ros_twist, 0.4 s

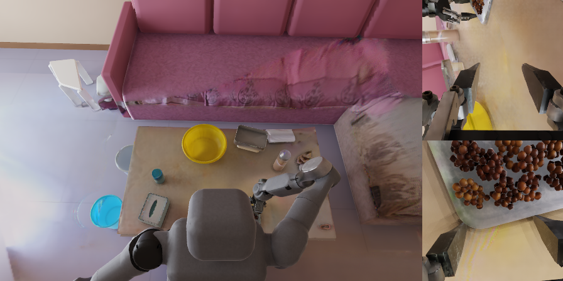R 308 -243 9, 1 0 -100, 16 99 0, 73. L 165 122 126, 45 -76 -48, -24 42 -88, 46. Camera -83 28 1523, 49 0 -87, 2 -100 1

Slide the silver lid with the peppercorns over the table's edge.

right_twist: {linear: {x: -0.024, y: 0.006, z: 0.000}, angular: {x: 0.00, y: 0.00, z: 0.00}}
right_gripper: {position: 0.072}
left_twist: {linear: {x: -0.053, y: -0.093, z: -0.043}, angular: {x: -0.21, y: -0.13, z: 0.01}}
left_gripper: {position: 0.039}
